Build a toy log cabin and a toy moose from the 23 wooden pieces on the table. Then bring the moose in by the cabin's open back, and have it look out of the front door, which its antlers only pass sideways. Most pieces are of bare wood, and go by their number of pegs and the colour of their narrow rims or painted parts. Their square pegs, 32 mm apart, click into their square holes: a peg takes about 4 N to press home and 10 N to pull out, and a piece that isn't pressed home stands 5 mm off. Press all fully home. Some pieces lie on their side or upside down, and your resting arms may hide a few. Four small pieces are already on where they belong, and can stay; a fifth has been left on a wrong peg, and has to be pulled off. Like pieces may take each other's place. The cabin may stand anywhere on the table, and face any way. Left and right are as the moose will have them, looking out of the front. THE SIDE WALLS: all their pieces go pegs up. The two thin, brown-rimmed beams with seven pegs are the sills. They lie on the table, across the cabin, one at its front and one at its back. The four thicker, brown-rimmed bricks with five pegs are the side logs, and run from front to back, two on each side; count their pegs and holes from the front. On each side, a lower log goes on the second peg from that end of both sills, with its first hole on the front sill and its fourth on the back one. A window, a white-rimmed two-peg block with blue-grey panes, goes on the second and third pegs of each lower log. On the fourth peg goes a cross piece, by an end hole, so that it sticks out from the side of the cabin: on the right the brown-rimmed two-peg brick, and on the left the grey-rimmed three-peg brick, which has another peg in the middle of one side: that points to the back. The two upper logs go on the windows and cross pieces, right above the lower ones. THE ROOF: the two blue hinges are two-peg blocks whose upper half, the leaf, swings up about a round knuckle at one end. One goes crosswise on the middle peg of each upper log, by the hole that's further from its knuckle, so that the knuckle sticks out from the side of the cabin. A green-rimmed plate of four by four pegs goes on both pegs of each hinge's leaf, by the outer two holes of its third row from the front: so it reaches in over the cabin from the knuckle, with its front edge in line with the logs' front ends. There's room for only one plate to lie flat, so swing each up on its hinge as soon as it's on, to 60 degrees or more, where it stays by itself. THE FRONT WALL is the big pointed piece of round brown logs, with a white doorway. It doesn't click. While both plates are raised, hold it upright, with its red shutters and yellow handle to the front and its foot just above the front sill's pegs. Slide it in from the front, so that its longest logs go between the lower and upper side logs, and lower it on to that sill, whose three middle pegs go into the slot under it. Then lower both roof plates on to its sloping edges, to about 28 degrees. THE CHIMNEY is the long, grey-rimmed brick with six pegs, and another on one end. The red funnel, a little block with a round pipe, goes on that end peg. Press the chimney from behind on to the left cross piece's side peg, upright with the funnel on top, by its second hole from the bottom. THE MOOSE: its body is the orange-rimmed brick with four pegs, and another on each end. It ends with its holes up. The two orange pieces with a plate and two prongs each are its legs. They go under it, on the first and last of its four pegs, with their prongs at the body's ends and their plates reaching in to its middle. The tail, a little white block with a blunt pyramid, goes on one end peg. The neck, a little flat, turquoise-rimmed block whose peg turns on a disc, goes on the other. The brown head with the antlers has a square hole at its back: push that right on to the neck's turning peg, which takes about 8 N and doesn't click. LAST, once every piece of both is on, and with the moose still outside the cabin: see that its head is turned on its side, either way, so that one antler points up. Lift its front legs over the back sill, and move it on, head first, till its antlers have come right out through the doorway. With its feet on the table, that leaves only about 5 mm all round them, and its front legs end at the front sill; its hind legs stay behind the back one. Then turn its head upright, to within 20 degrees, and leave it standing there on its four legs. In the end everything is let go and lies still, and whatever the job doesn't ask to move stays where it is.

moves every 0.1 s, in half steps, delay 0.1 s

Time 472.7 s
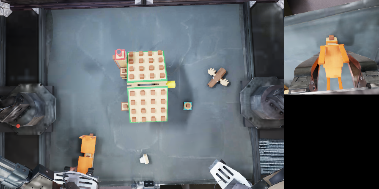C586 R568678199500600500573501432057 L448695195500600500400500509051

L498504504
L498504504
L496504504
L496504504
L498504504
hold
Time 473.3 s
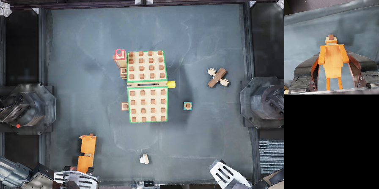C586 R568678199500600500573501432057 L447696195500600500400500509051

hold
L498504502
L496508504
L498508502
L498508500
L500510500
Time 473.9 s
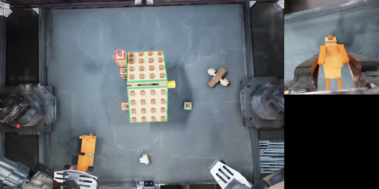C586 R568678199500600500573501432057 L447697196500600500400500509051

L502514498
L502510498
L500510500
L498504500
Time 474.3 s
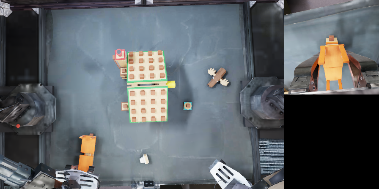C586 R568678199500600500573501432057 L447698196500600500400500509051

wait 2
L498506500
L498510502
L496514502
L494518504502500502490
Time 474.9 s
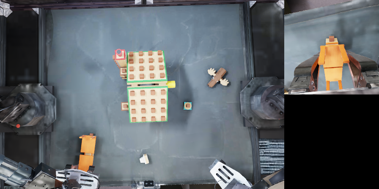C586 R568678199500600500573501432057 L447699196500600500400500509051

L496514502
L496506502
L496508502
L496508502
L496504500
L498500500
L500498498
L502494498500500500490
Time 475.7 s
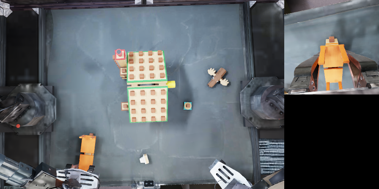C586 R568678199500600500573501432057 L447700196500600500400500509051

L500494498
L500496498
L500496498
L500496498
L500496498
hold
L502494496
L500496496
L502496496
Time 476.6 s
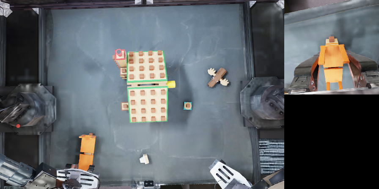C586 R568678199500600500573501432057 L447700196499600501400499509051

L502496496
L502496496
L502496496
L504496496
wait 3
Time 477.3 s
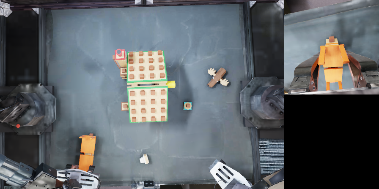C586 R568678199500600500573501432057 L447699196500600501400500509051

hold
R490480503504498504500 L500476500
R482460507507496510500 L500454500
R451448520521494529500 L529430511509494486490
R427444526530490546500 L559420523519490473490
R408446529535488558500 L594424535528484455490
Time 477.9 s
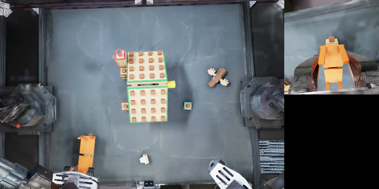C586 R562672202486598512574518435057 L452689198506600505400506505051

R401446527537486562500 L616432542535482444490
R399444519537484564500 L624434540535480436490
R401440511537482566500 L626432538535480434490
R408430501539480566500 L621422530531482431490
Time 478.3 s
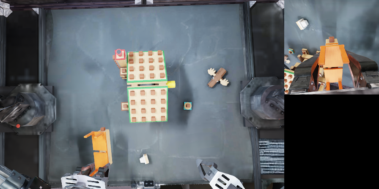C586 R545663207451582529565557450057 L472677205538588527409541496051

R414422494539480564500 L615412524530484429490
R425416486539480564500 L607400513524486427490
R433408483537482566500 L598394505522488425490
R445402475537482566500 L588384494518492423490
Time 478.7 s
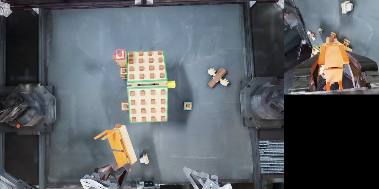C586 R532648205421550536542587473057 L491661208567561543435576494051

R455400472539484566500 L579378486516494423490
R467408474533490558500 L563382477510498426490
R473416479527494551500 L552388471507500432490
R472440497518500539500 L536406468505504444490
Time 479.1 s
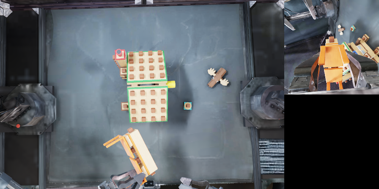C586 R525633201408513536512599494057 L503642206584526548473596496051

R469456510513502529500 L524422469504506454490
R467474518505504516500 L513442473504506464490
R465486522502504508500 L509452474504506470490
R475490513500502506500 L505472482503504480490
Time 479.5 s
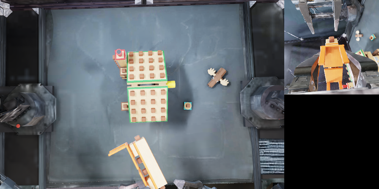C586 R521629203407502537502600500057 L506631202588506546494600498051

R486488507498502506500 L503484488503502488490
R492488502 L501492490502502494490
R494490502 L500492492
R494490502 L500494492
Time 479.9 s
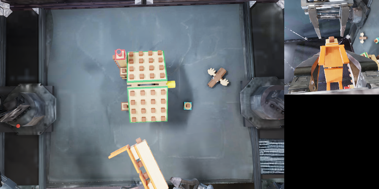C586 R520629203407502537502600500057 L507630202589503546497600498051

R494490502 L500494492
R496492504 L500494494
R498496502
hold
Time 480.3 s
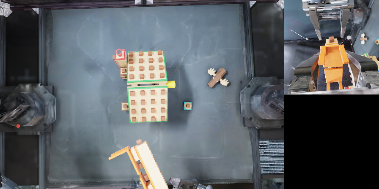C586 R519628203407501537500600499057 L507629201589502545499600499051

hold
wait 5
R488498507500506502500
R475500517500512502500
R477502517502512502500
